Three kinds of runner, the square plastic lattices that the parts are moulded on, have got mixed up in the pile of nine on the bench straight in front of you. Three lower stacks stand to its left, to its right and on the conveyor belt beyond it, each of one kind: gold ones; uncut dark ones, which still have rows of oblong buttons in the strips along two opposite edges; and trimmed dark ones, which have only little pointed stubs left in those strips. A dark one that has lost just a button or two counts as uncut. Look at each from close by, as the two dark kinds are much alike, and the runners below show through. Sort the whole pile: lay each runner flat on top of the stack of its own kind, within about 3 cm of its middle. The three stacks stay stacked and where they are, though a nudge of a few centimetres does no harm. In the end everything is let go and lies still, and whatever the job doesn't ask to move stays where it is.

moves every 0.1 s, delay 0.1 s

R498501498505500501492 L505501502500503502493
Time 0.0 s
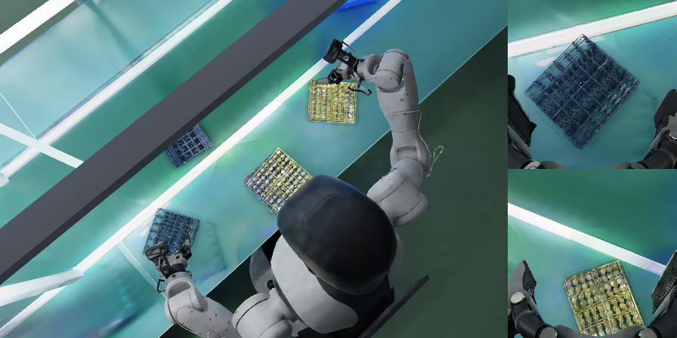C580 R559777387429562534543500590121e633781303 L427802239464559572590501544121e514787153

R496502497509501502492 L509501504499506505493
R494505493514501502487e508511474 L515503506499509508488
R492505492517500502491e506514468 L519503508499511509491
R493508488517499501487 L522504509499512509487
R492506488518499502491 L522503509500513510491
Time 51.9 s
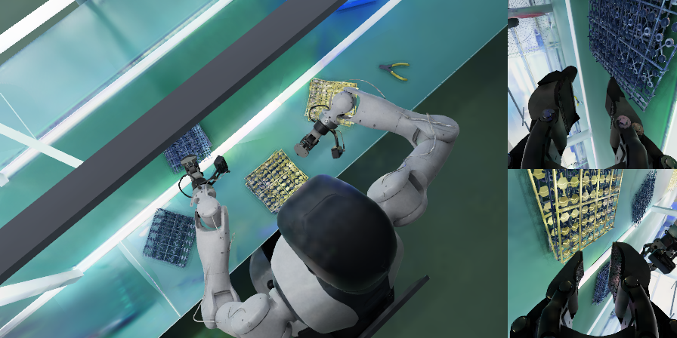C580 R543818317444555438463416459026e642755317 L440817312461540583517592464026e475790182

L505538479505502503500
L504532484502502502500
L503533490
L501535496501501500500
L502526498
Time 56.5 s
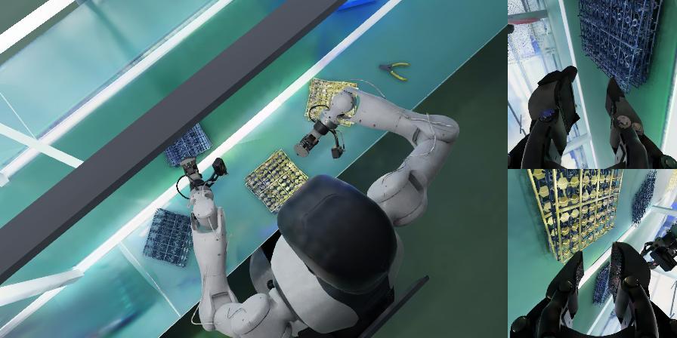C580 R543818317444555438463416459026e642755317 L439815312464547581519588457026e472788181

L502500500500501500500e499499498
L508499500501505501500e497498494
L517498499502511502500e495496488
L526501495501515502500e494494483
L535502491501519502500e493492479
L544503487501523502500e492490476
L550506480500526503500e491488474
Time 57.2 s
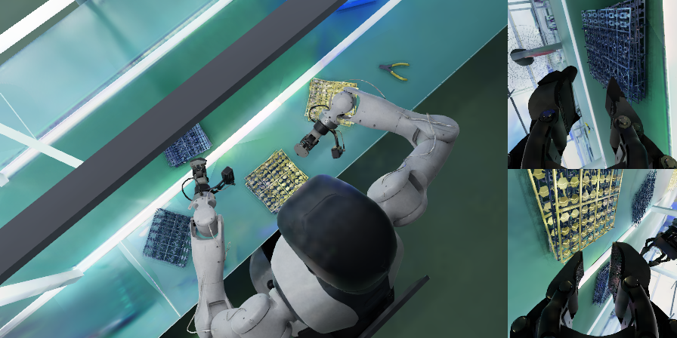C580 R543818317444555438463416459026e642755317 L454814310489542590503591458026e469785174

L556509473498528503500e490486473
L560512465496529502500e490484474
L562513458495530501500e491483475
L558514452494529501500e491482476
L553514449494527501500e492482479
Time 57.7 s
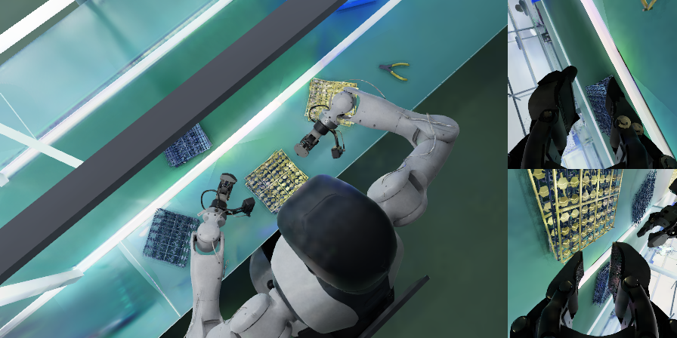C580 R543818317444555438463416459026e642755317 L484818292533547582477588459026e464778162

L546513449493525501500e493483482
L537512453493521500500e495486486
L526508464495515500500e496489489
L515506477497509500500e498493493
L507503490499504500500e499497497
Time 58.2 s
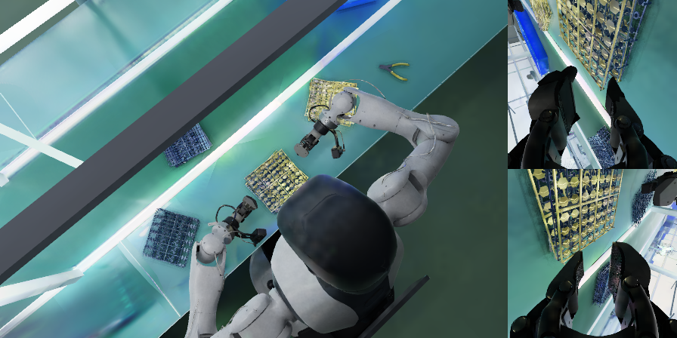C580 R543818317444555438463416459026e642756317 L500823272557554562463584461026e462772155

L502502497
L501501498
L501500499
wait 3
R504514498497504503500 L501510506501505499500
R508528496495507505500 L502519513502509498500
R513538493493508504500 L502521519501509498500
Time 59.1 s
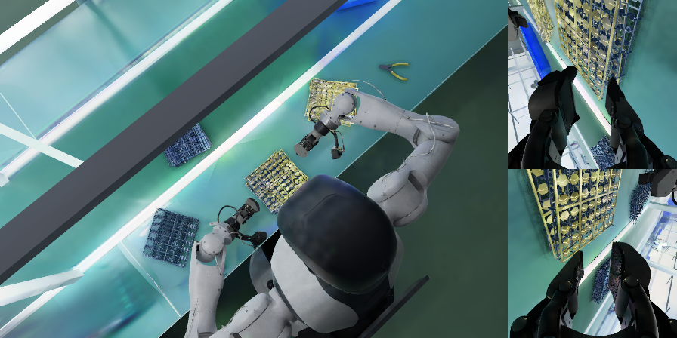C580 R544823317438551440465414463026e643757316 L502827273562552558462585465026e461773159

R511537493493509505500 L503519519501508498500e490508534
R509531494494507504500 L503514516502507498500e487501528
R502524490496505502500 L507509514501504500500
R493518488497504502500 L514502515
R494510490 L518499516
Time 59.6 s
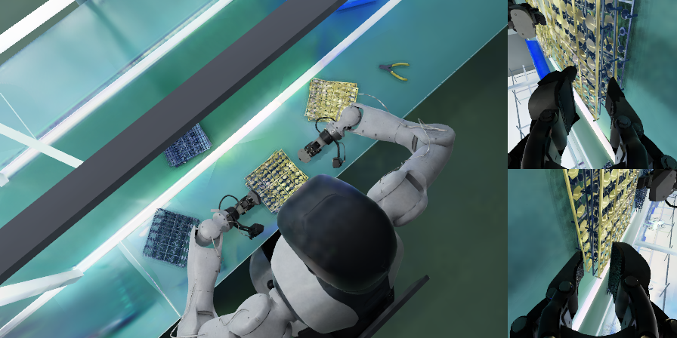C580 R546836313429541444468409474026e643762312 L507833281569550553460587469026e459777172

R498504495 L517499515e495500516
L516499514e492497517
L514500512
R500502500500500500492 L507498506
R500502500500500500492 L499495500
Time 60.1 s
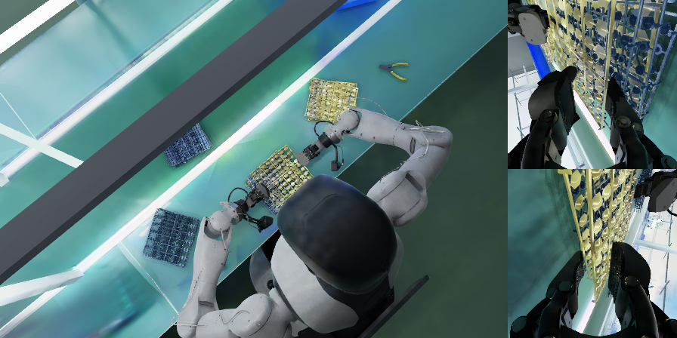C580 R546837312428541444468409475024e643764311 L513833286569550553460587470026e458778177

R499501499500500500476 L496496499e491492501
R499501499500500500480 L497498500e492494502
R500501499500500500491
R500501500500500500491
R500501500500500500491
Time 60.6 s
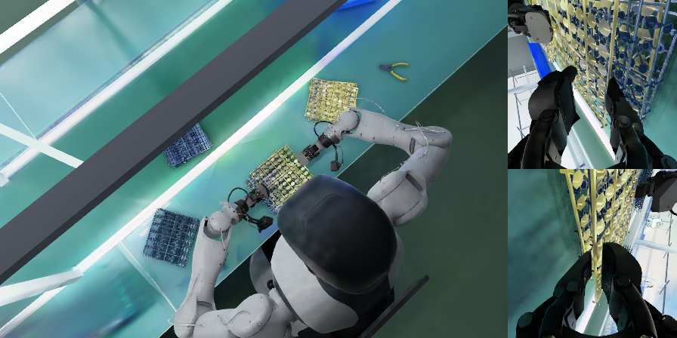C580 R545837312428541444468409475009e643763311 L512832286569550553460587470026e456775175

R500491500499500502491 L495494494500498501500
R500481500498500503491 L490488487499496501500
R501467501496500505491 L485482478498493501500
R501459501495500506492 L481478474498491502500
R501458502496500506493 L481478472498492502500
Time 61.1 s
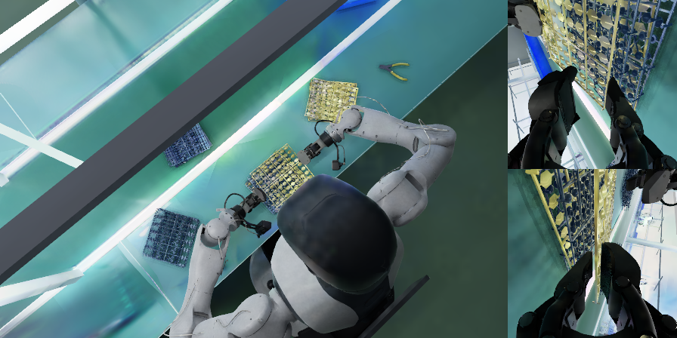C580 R545826312426533442474405480006e645760312 L506825279562552558462585464026e454770168

R501460501496500506494 L482479472498492502500e490466467
R501476501498499504495 L490488483499495501500e494478481
R501492500500499501495 L497497493
R500498501
R500498501
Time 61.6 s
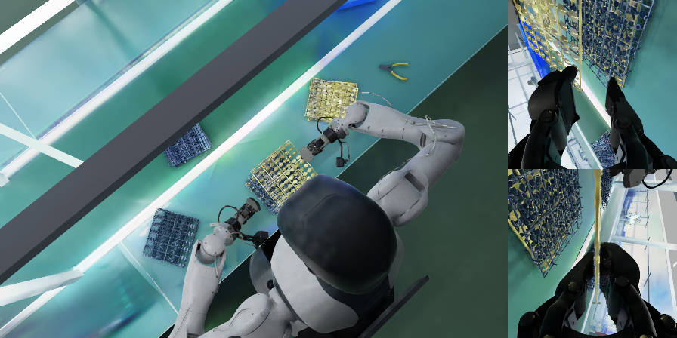C580 R545816312424527440479404483006e647753313 L502820272557554561463584461026e451761158

hold
hold
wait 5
R510499511500504499495
R520498523501508498495
R520502521502507497495
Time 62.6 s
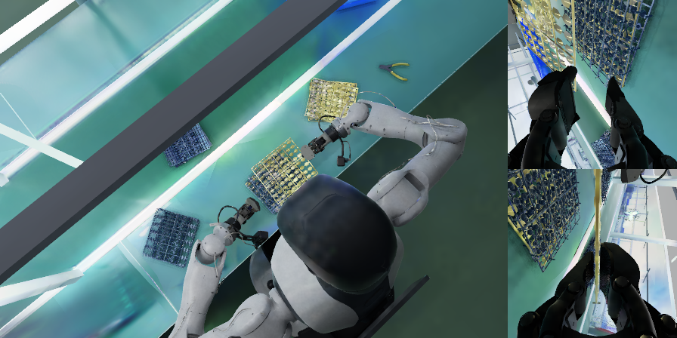C580 R548814316421526445479404484006e648749314 L502820272557554561463584460026e451761158

R521502521502507496495
R523500524501509497495
R527501527501509496495
R528502526501509496495
R528501527501509496495
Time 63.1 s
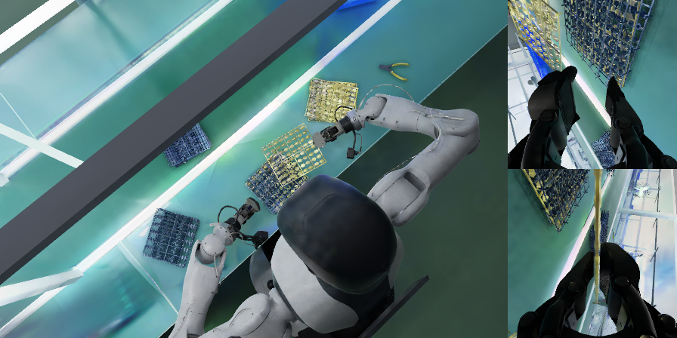C580 R560813330414531460473405486006e649735317 L502820272557554561463584460026e451761158

R528501526501509495495
R527501527501510495495
R528501527501510496495
R528501527501509496495
R527501527501509496495
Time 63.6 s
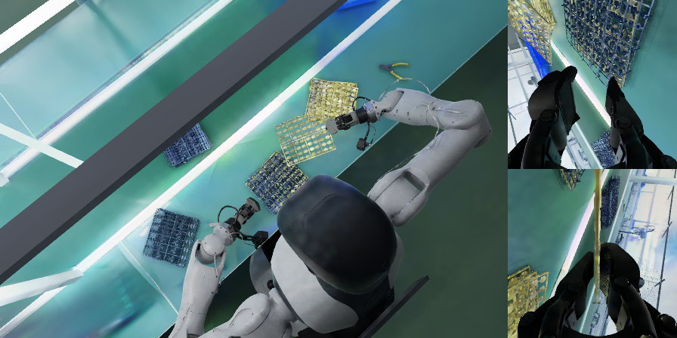C580 R572812344410535476466406491006e648725318 L502820272557554561463584460026e451761158

R527499527501509496495
R527499526501509496495
R527499527501510496495
R526499528500510496495
R526498528500509497495e504499495
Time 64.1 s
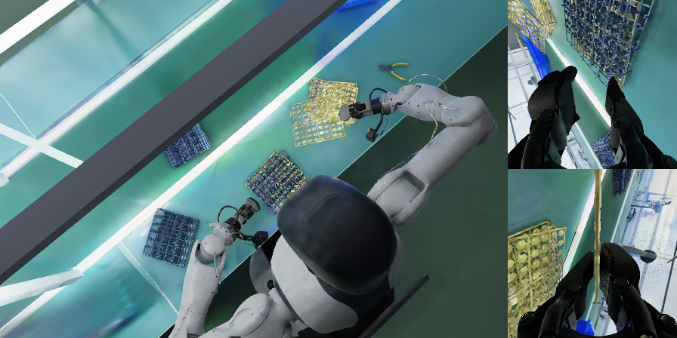C580 R583811356409540490460408496006e647721319 L502820272557554561463584460026e451761158

R526498528501509497495e505501495
R525498529501510497495
R524499527500510497495
R524508525500509497495
R523516524500509497495
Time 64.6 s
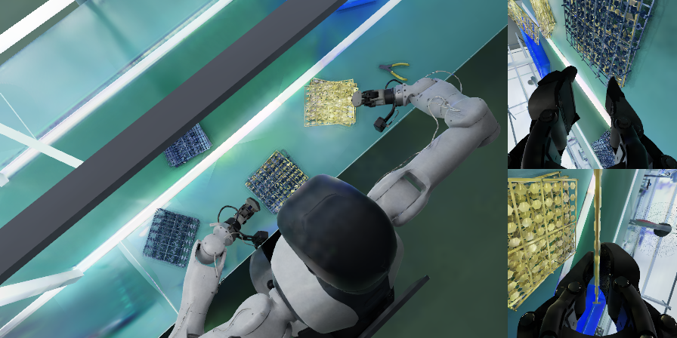C580 R596811370411545506455411502006e648722317 L502820272557554561463584460026e451761158

R514514515500506499495
R507516508
R504522504499501500495
R502518502499501500521
R499510501500501500521
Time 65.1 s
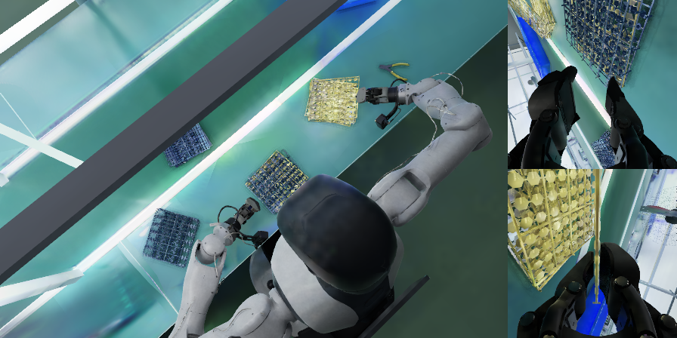C580 R600820374412546510455411505009e650731317 L502820272557554561463584460026e451761158

R503516500500501499517
R508527499499500498500
R510533498
R510533500500501498500
R519521498
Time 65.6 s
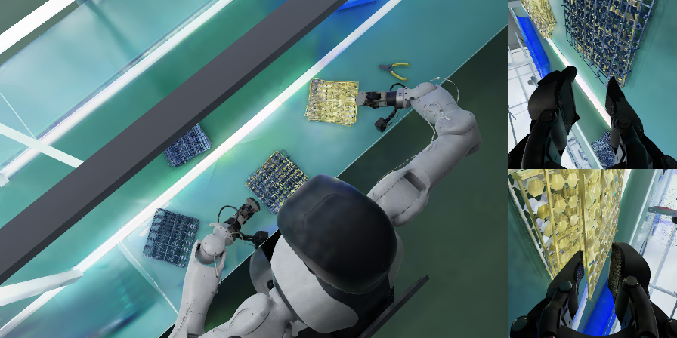C580 R604832374413549510451413505025e650739315 L502820272557554561463584460026e451761158

R528508498500501498500
R530492498499500495500
R526481495499500494500
R518464497499499494500
R511457496498499493500
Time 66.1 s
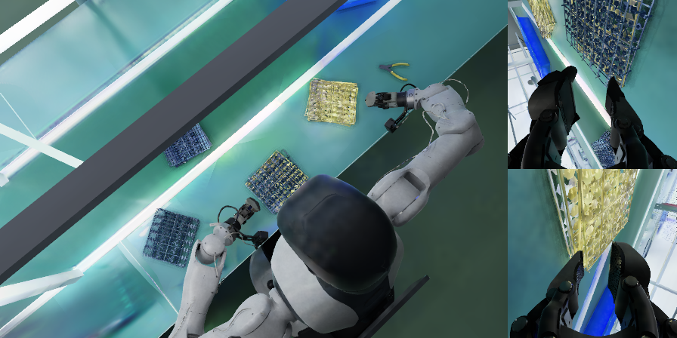C580 R615825373416553511448415507025e650735316 L502820272557554561463584460026e451761158

R506472498499499495500
R504492497
R502502496
R501501498
hold
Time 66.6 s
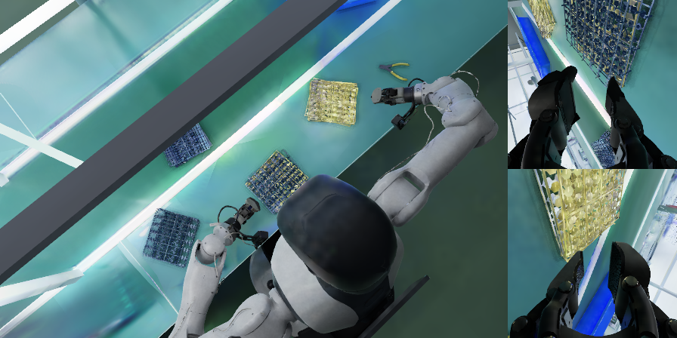C580 R616818373418556510444417507025e648724318 L502820272557554561463584460026e451761158

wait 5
R498502497499499501500e501502500
R490507489497497502500e502505499
R479513479494495503500e503510498
R467517468491492505500e504515497
R456517461490488506500e504520497
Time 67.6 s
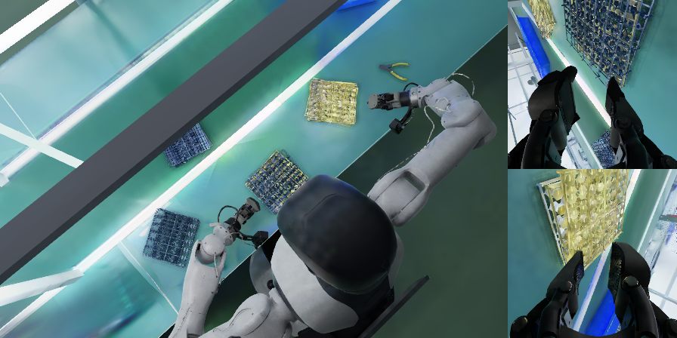C580 R610823364417555499445417510025e649727317 L502820272557554561463584460026e451761158

R449516454490485507500e503524497
R443513451490483508500e503527496
R440509448491481508500e501531496
R439505448493480509500e499533495
R441500450496479508500e498535494
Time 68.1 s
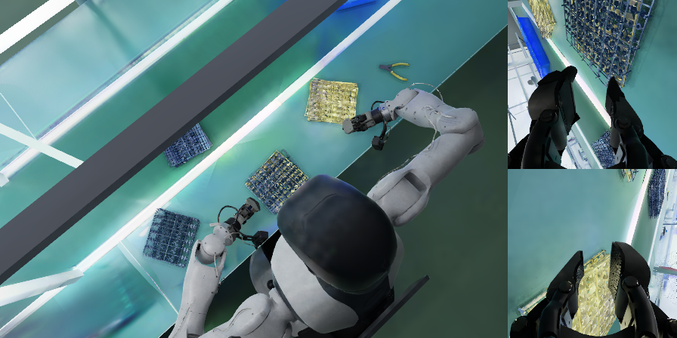C580 R584830338418544463450414507025e649740315 L502820272557554561463584460026e451761158

R445499453498479507500e496535493
R448496459501479506500e494535494
R449493468505480506500e491534495
R452490477509483506500e490531495
R457490484510486505500e489529495
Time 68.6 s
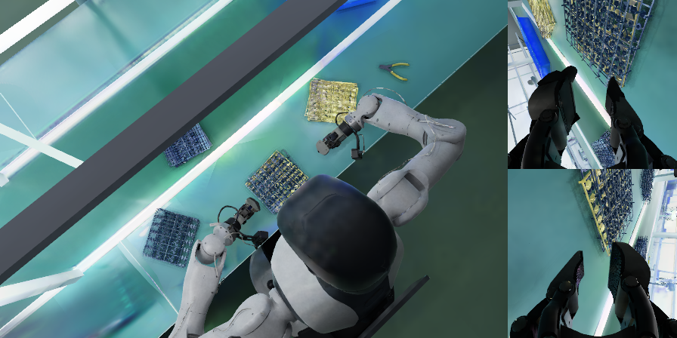C580 R560830318436544437456412483025e646756313 L502820272557554561463584460026e451761158

R461489491511489504500e489527495
R465489496511491503500e488524496
R469489500511493503500e489520496
R475490503509496503500e490516497
R481491503507498503500e492512498
